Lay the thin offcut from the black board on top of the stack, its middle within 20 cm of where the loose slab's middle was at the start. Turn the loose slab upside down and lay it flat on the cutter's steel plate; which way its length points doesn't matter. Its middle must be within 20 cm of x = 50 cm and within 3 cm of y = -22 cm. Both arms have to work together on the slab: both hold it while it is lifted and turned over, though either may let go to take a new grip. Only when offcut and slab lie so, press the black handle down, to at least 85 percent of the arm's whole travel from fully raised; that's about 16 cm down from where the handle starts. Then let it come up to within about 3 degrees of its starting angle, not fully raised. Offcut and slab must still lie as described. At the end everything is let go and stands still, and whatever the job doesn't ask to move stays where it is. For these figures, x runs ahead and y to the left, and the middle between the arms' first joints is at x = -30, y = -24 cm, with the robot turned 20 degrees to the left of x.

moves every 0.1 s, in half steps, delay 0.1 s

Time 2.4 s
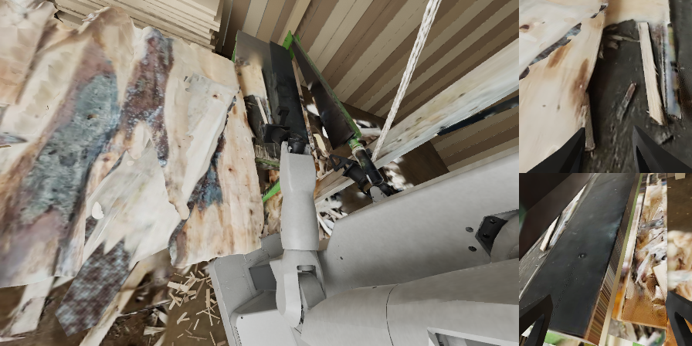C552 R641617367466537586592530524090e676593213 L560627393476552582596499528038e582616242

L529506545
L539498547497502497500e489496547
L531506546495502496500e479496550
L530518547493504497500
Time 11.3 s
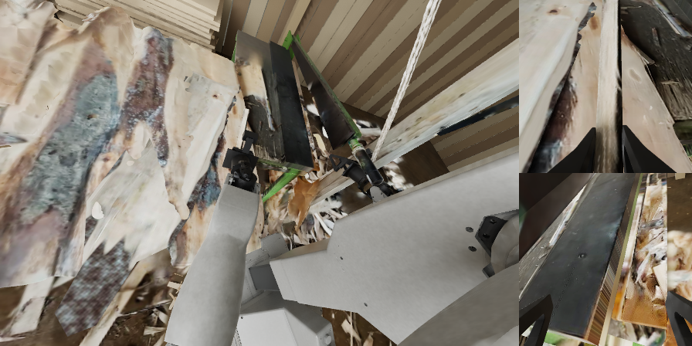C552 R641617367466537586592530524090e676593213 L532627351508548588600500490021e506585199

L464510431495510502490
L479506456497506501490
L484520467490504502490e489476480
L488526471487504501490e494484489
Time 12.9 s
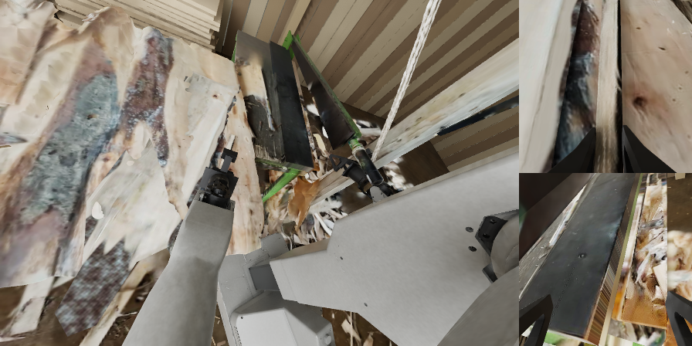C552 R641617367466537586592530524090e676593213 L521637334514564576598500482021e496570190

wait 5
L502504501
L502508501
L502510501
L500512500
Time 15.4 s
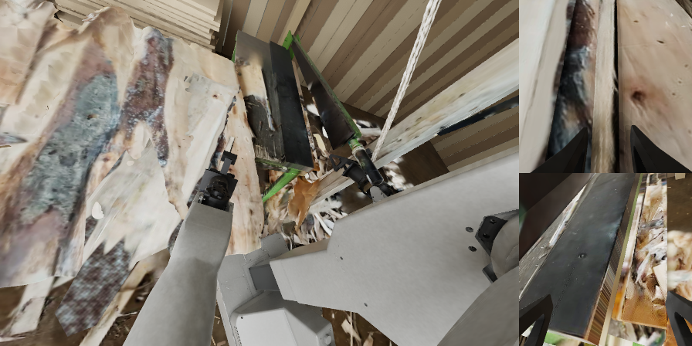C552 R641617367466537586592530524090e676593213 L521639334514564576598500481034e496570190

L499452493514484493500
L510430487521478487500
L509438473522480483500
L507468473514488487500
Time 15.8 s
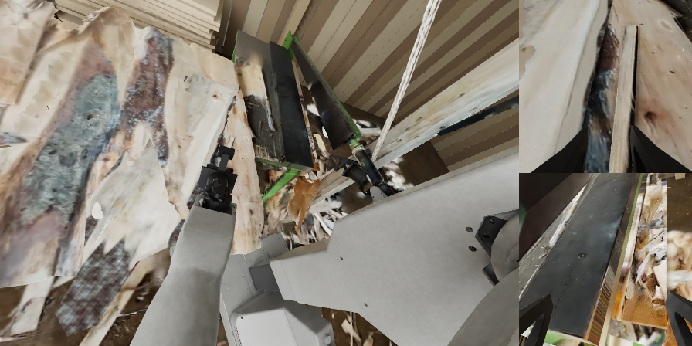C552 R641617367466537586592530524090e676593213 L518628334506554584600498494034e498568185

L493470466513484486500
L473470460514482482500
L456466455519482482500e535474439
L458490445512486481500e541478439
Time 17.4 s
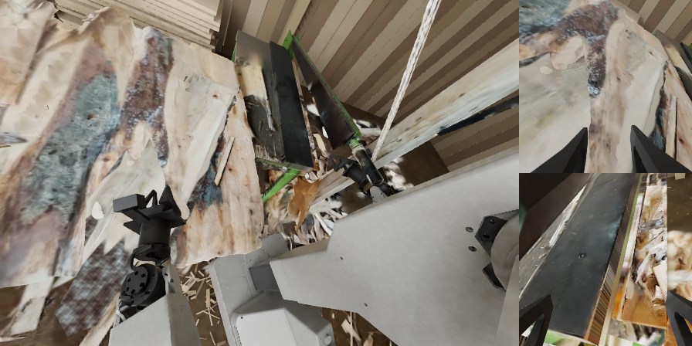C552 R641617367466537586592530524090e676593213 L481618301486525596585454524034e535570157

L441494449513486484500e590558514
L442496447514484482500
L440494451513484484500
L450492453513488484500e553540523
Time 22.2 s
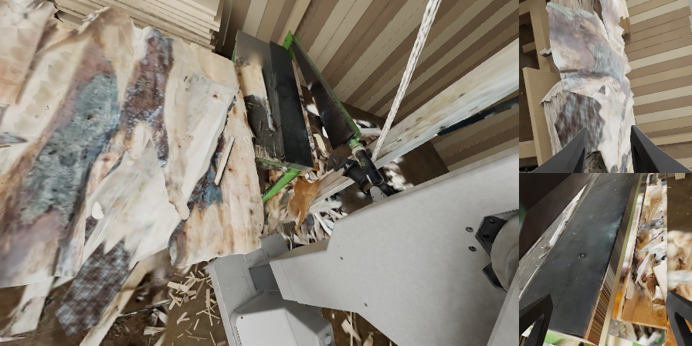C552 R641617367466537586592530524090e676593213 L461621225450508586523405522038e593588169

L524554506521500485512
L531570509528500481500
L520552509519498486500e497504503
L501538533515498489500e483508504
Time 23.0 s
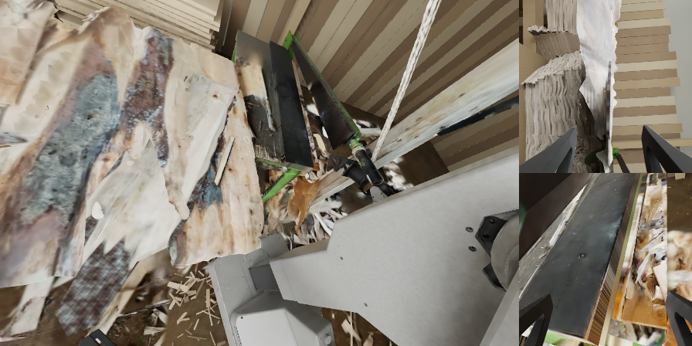C552 R641617367466537586592530524090e676593213 L466636231450498587508400502052e591592172

L477496538e472502495
L481494535
L482492523
L487496521
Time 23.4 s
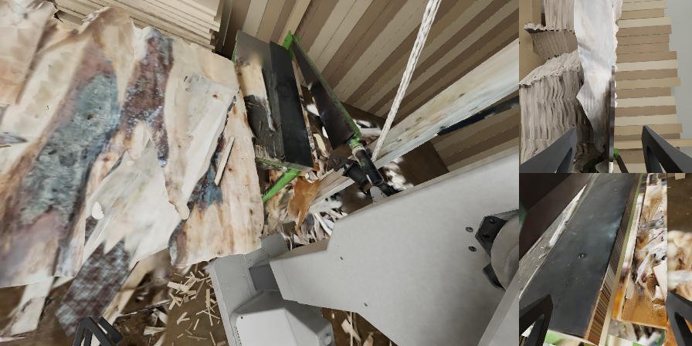C552 R641617367466537586592530524090e676593213 L463636237451498587508400502052e587593172

L489494521
L490496519e486500496
L490494519e484500496
L490496519
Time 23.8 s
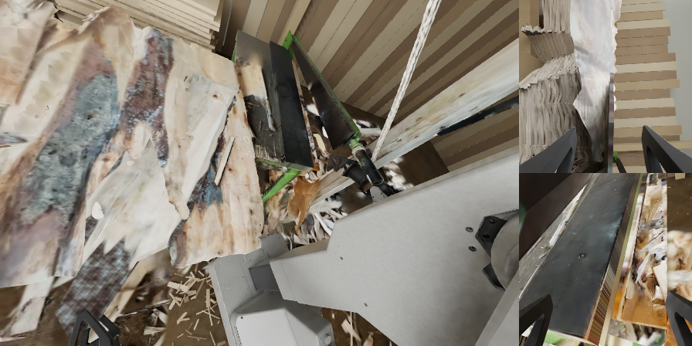C552 R641617367466537586592530524090e676593213 L461636240450497587508400501052e586593173

L490496513
L493498506
L496498505
L496496505
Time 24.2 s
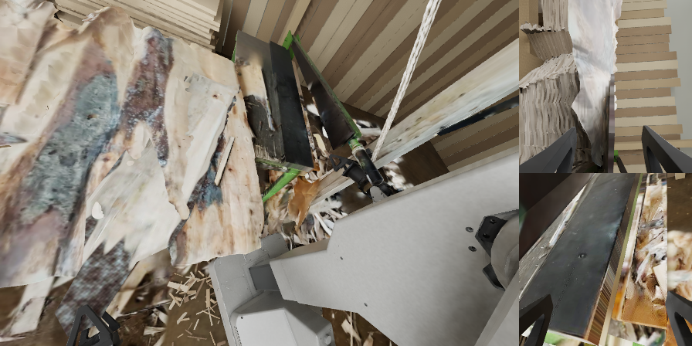C552 R641617367466537586592530524090e676593213 L461636242451497587508400501052e585594173

L497496503
L497498503
L497498503
L497498503
L497498503
L497498503
L498498504
L498498504
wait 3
L500500500500500500460
L500500500500500500460
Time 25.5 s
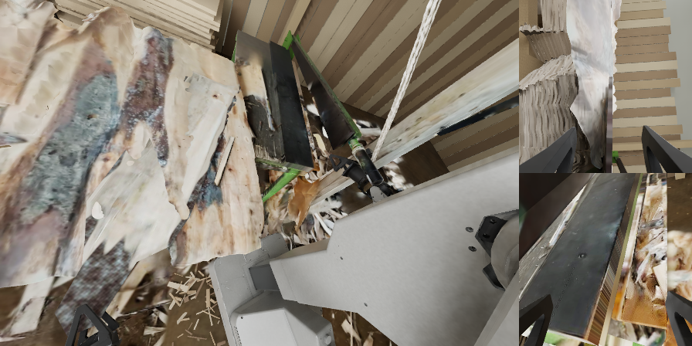C552 R641617367466537586592530524090e676593213 L460636242451497587508400501046e584594173

L500500500500500500460
L500500500500500500480
hold
hold
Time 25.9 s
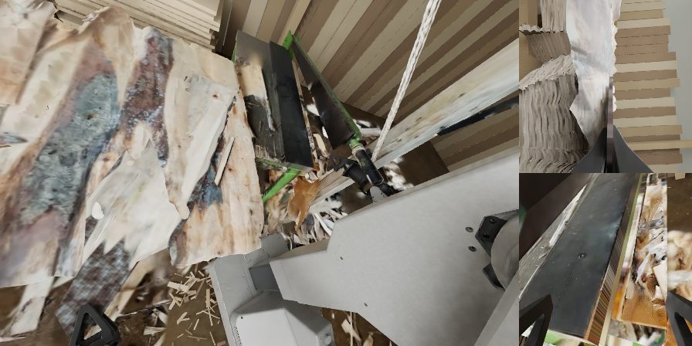C552 R641617367466537586592530524090e676593213 L460636242451497587508400501003e584594173

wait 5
R514510504504508502460 L500486504
R527520509505516504460 L498470510
R540542508511522505474e523496497 L502454520497500501497
R549554508517526501495e543496501 L507444525495500502497
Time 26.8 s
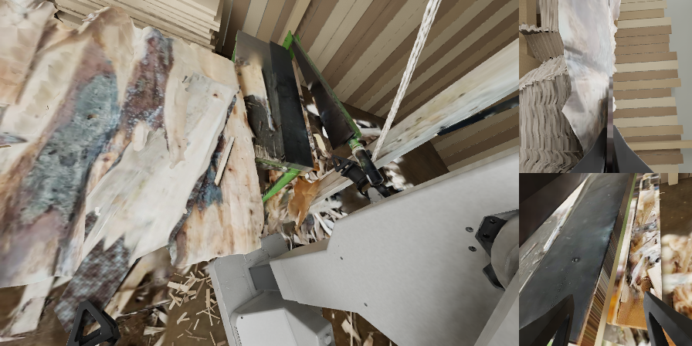C552 R644619369471533590593531519050e675592213 L460633244451498587508400502004e585594173

R542550503515516495500 L508452521
R519546486515500489500 L516456524497498503497
R501538477523490482500e586490506 L518452529496496500497
R485528470525480478500e611488515 L523442542495496502497
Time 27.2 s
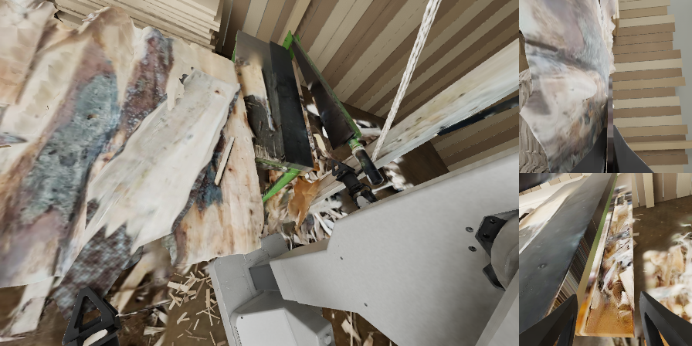C552 R650627369480519596596525515049e685592213 L462623251450501587508401506004e589593174

R479526467522472473500e613488520 L526444546497496503497
R469518465523468471500e592488518 L530452547497496503497
R464512467520470474500 L530456552497496503497
R456504470518472477500 L532462553497494501497
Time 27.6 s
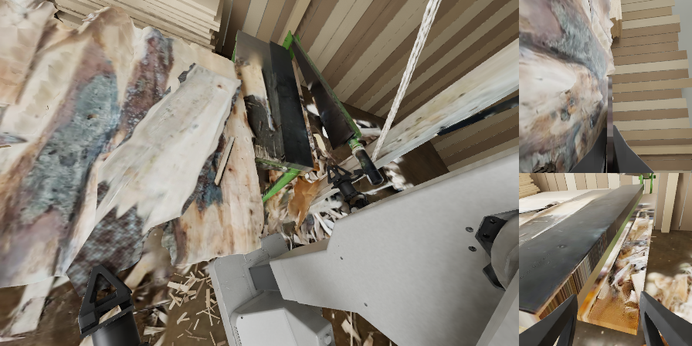C552 R646630364467511594594505533049e699590216 L466615259448504585509401510004e594593175

R450500470520470478500 L533462555499494502497
R449496472520470478500 L533464555499494502497
R448498474520472478500 L532466557498494504497
R443494476522472479500 L531468561498496504497
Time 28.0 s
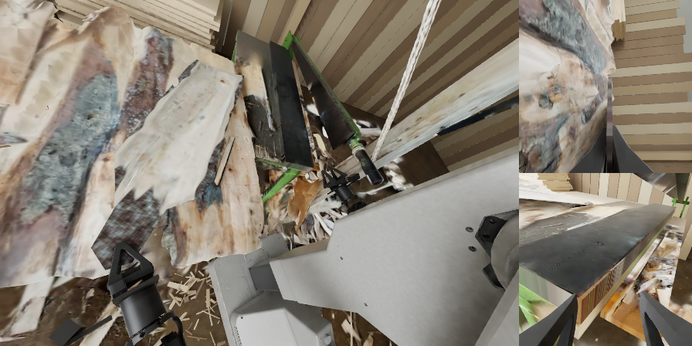C552 R636630358450505587586485550049e706589218 L473610269445507583508401513004e600594179

R439492474521472481500 L531470561499496502497e511500505
R435486479521472481500 L531472561499494502497e503496497
R432484480524474480500 L531472559
R428482480526474480500 L530470558498498504497
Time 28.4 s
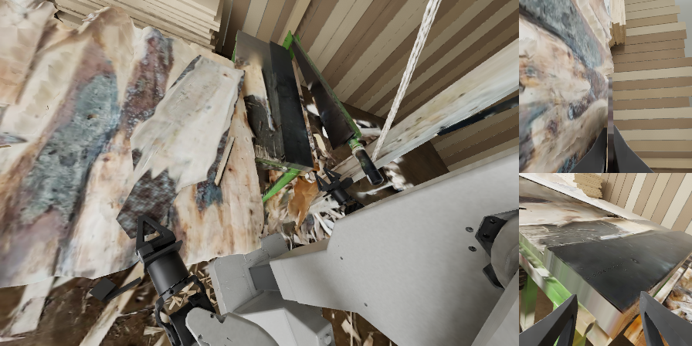C552 R623628352435501576571465561049e710590222 L479606282442508581507401514003e603595182

R427482482525476482500 L530474556498496504497
R454488491515484489500 L522482540e485496485
R454488496515486491500e511516535 L519484538499496502497e475494476
R439486489521482487500e509520541 L517480542
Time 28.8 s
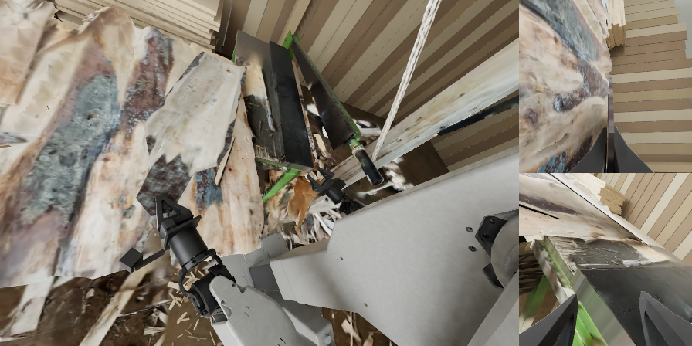C552 R611625349425499566558450564049e711593228 L484603292440508580507401515003e605596185

R447488491518484488500 L516478535
R448482500517488490500 L519488538497498501497e484504497
R437484495521486487500 L520488545e476506496
R437484495520488489500 L519486543499498502497
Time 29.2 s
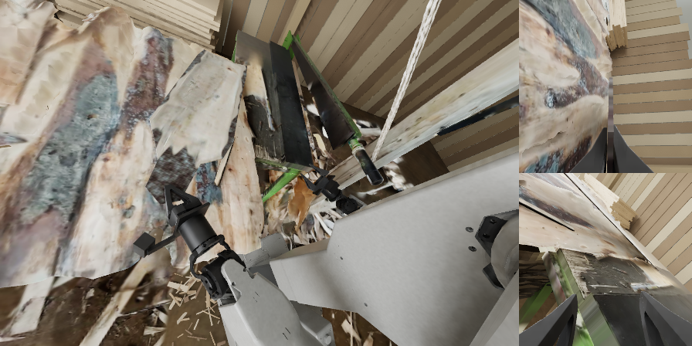C552 R600623346418497558546437562049e711597234 L487602299438509578507402517003e601596183

R435480500519488491500 L516484539498498504497
R432482502520490489500 L519486543e477510503
R429482504521490487500 L522486546499498502497e470510500
R425478503520492489500 L517486542497498501497
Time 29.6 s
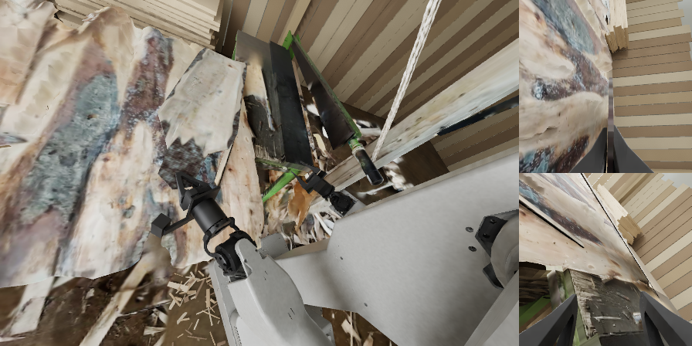C552 R587620345413497550535425556049e707601240 L491600307437510577506402518003e598598184

R425478507520494489500 L515484541
R424478509520494489500 L518484545498498504497e474516515
R449484507511496494500 L513488530e470508500
R451482512511498494500 L507488520
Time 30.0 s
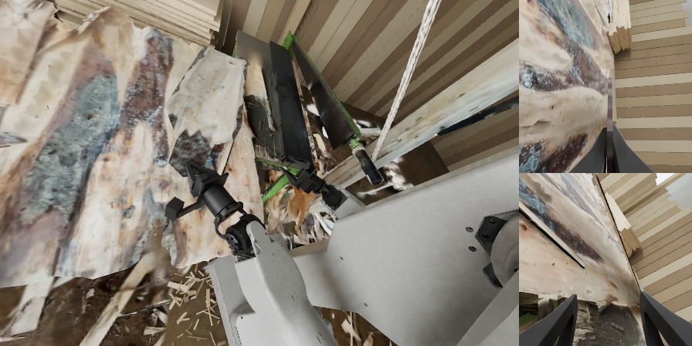C552 R573616345411497545526416547049e700606246 L495599315435512575505402520004e594600186

R441484512515498491500e465520535 L502488516498500506497
R456492507510498491500e488516543 L505492515e486504503
R450480511511500494500 L506490516e482506501
R469488511509500495500 L502492510
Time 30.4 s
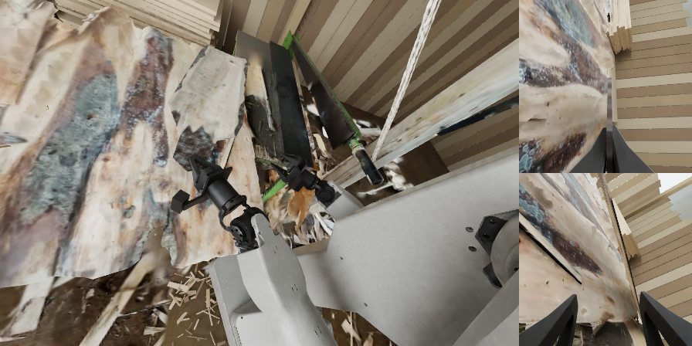C552 R563614345410499543521411541049e695610252 L496599318435512575506402521004e591601186

R483492508e501506529 L501494507e489502500
R466490507506500496500 L501494503
R472494505507500494500e497510538 L501494503e493500497
R456488516511502494500 L501496503
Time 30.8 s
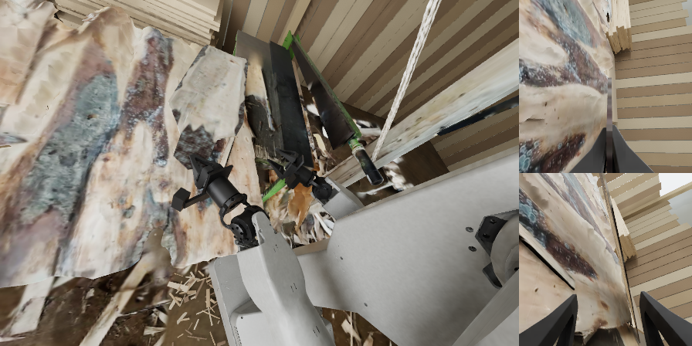C552 R558613347410500544518409537049e694611257 L496598319435512575506402521004e589601186

R469490511508502497500e490510539 L500496500e493500497
R457486514509502493500 L500496500
R467490510507502494500
R482494507e494504525 L502496501e493500497
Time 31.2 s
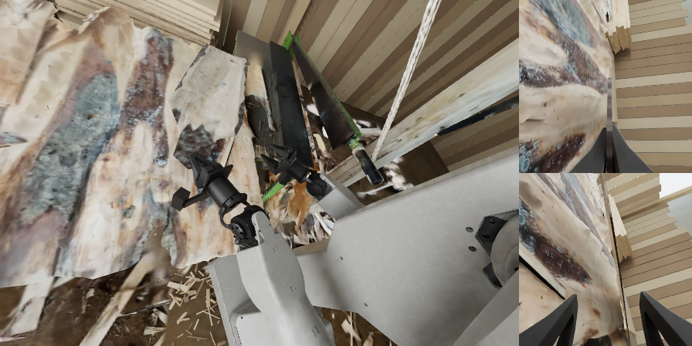C552 R551611349411500545515406531049e691613264 L496598319435512575506402521004e588601186

R469490511506504496500
R454490515508504491500
R465490516507504494500e475508533 Le496500498
R466480514505504498500
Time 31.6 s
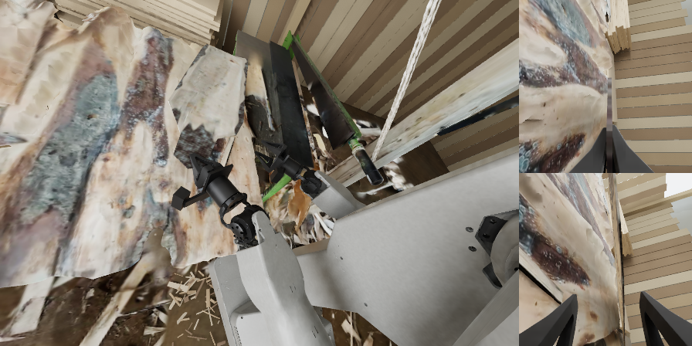C552 R545611351412503547511405528049e686615269 L496598319435512575507402521004e587601185

R469486511506504496500
R480492511504502495500e488504528 Le496500498
R479494508503502497500
R480494507503502497500
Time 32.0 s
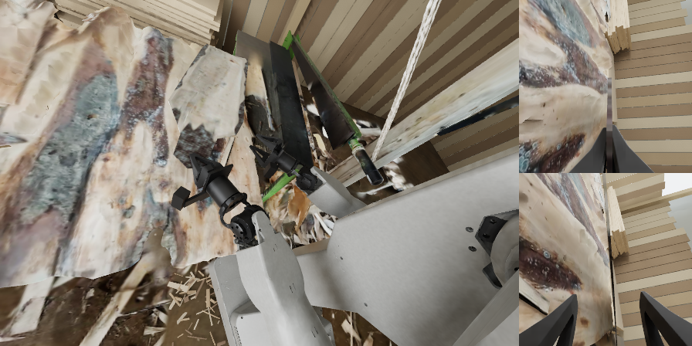C552 R540608352413503548510404524049e682616273 L496598319435512575507402521004e587601185

R480496511504504495500
R481496509
R483492508503502499500
R484496506501502498500
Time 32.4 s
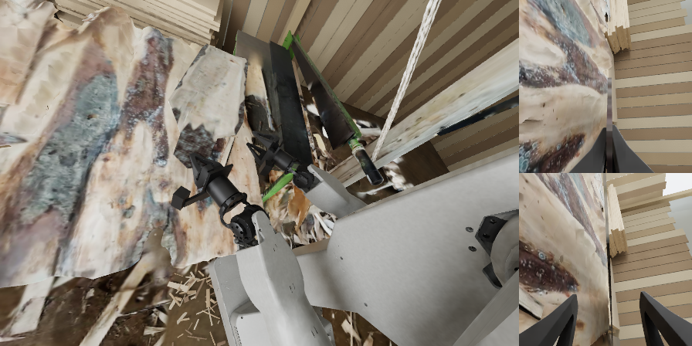C552 R537607354414504550509403522049e679616276 L496598319435511575507402521004e587601185

R488498502e496500520 Le496500498
R488498503501502498500
R487494505503502497500
R495500507
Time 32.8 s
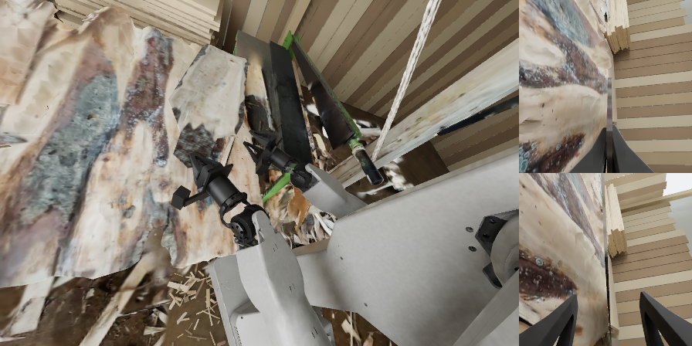C552 R534606353414504550508403521049e678616278 L496597319435511575507402521004e586601185

R498500504
hold
hold
R485502509500502500487
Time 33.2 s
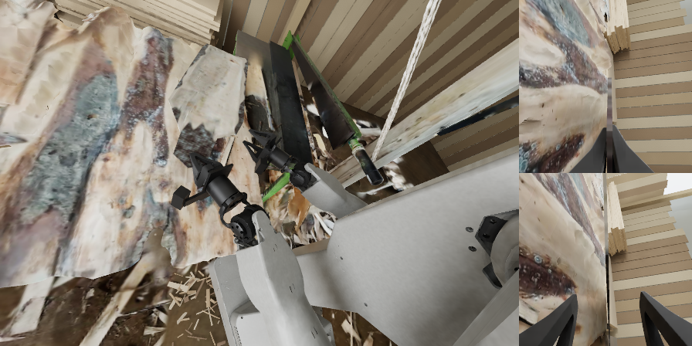C552 R534606354414505551507402520049e677616279 L496597319435511575507402521004e586601185

R472504519500504500487
R461502525500506500493
R461498525500506500500
R465498520
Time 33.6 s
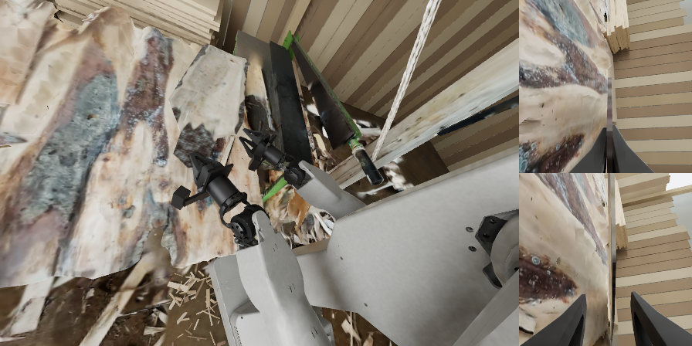C552 R529608358416506554507402521035e672617280 L496597319435511575507402521004e586601185

R472500514500504500500
R480500511
R483500510
R485500509500502500500
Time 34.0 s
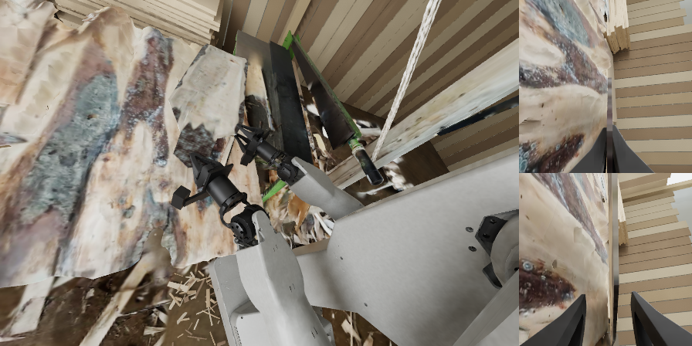C552 R524608361417506556507402521035e666617281 L496597319435511575507402521004e586601185

R485500509
R485498509
R486498507500504500500
R491496505
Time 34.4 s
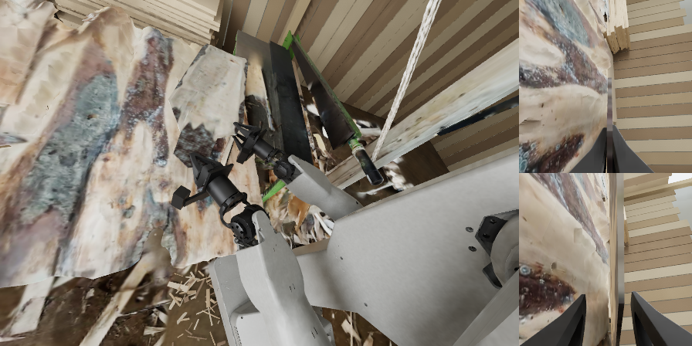C552 R522609362418507557506402521035e663616282 L496597319435511575507402521004e586601185

R496496500e500500511
Re505500513
hold
R503502503
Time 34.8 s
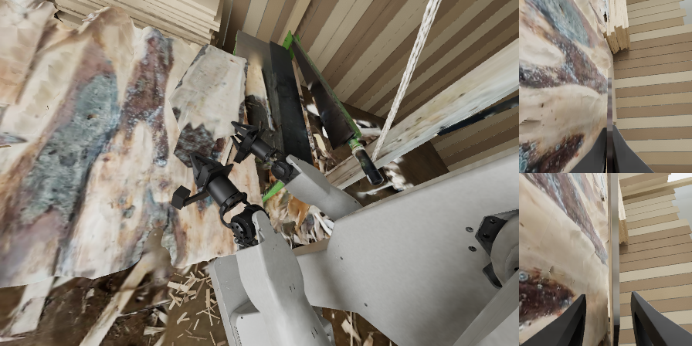C552 R520608361418506557507402521035e662616283 L496597319435511575507402521004e586601185

hold
hold
hold
hold
R501500503500500500465
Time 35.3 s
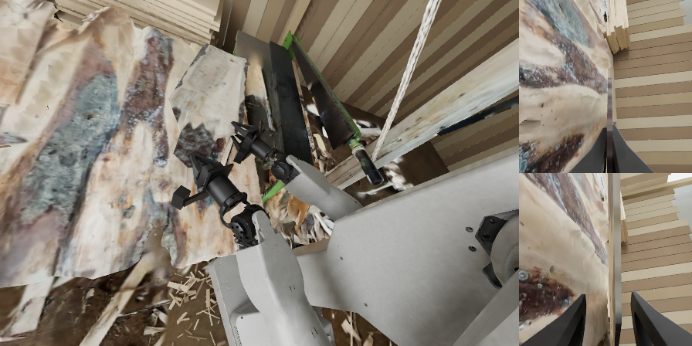C552 R520608362418506557507402521035e662616284 L496597319435511575507402521004e586601185

R501500503500500500465
R500500500500500500479
R500504500
R500504500
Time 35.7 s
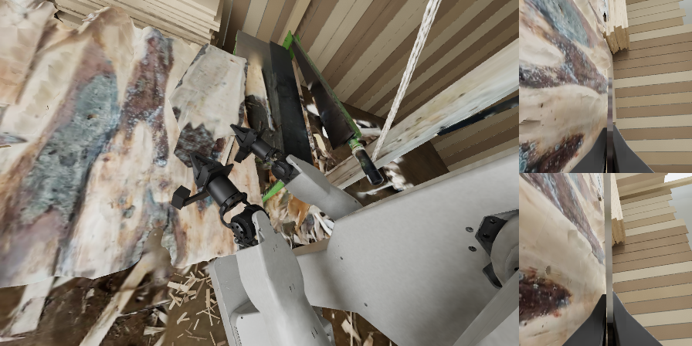C552 R520607362418505557508402520003e662616284 L496597319435511575508402520004e586601185

R500506500
R500504500
R500504500
R500504500
R500506500
R500506500
R500504500
R500504500
R500504500
R507494518499502506498 L507488520499502506497
R514484539502504512498 L514474539502502512497
R521474557501508518498 L523464558503504519497
R525468565502510520498 L525460563505506519497
R526466566504512521498 L525462563504506521497
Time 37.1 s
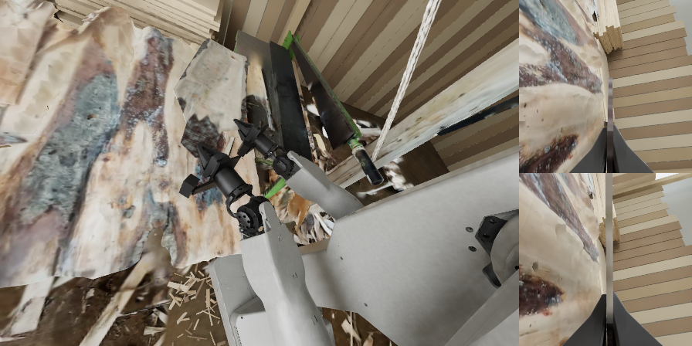C552 R523605369419499559516403519003e662616285 L499592326435505576516403520003e584604189

R526466566504510521498 L527462559504504521497
R528462566503510523498e495498526 L531460561505504524497
R528458566505510524498e496498531 L533460560505504524497
R530458567505510524498 L539460558505504524497e496518546
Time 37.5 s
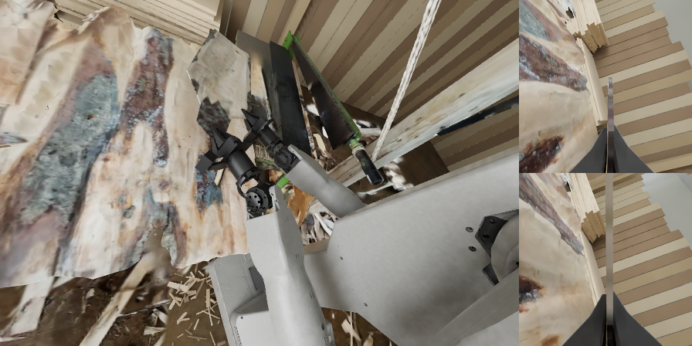C552 R528602380423488563530407519003e661616287 L505586338438494578531407518003e580608196

R532460568507510525498 L543460557505504524497e499518548
R533458566506510527498 L544460556505504524497
R533456566506510527498 L546462554507502525497
R535454565506508527498e491496531 L550462552506502527497
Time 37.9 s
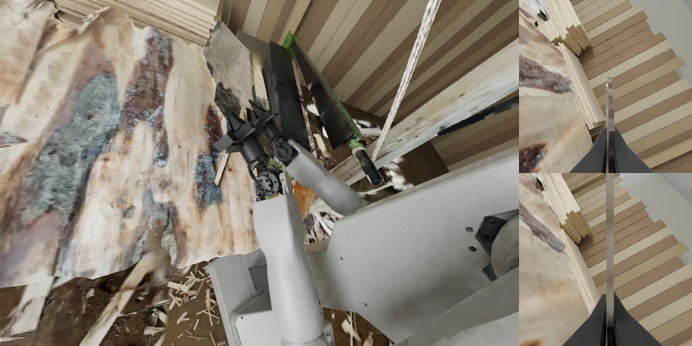C552 R533598390428476565545412518003e660616290 L513579349441484579547413517004e578611204

R535454565506508527498e491494535 L551462550506502527497
R536454563506508527498 L554462547506502527497
R541454563507508529498 L558466547506502527497
R539456558505508528498 L556468541505502524497
